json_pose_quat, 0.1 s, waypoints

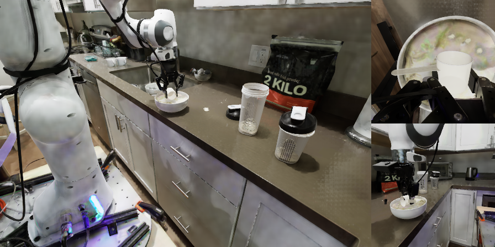R 469 191 77, 1 -7 -100, 94 -33 3, 45. Camera -23 -491 408, 56 66 -50, 76 -65 0
{"arm": {"position": [0.469, 0.191, 0.077], "rotation": [0.030, 0.814, 0.579, -0.015], "gripper": 0.045}}

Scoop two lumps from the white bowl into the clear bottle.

{"arm": {"position": [0.471, 0.195, 0.067], "rotation": [0.022, 0.815, 0.579, -0.026], "gripper": 0.005}}
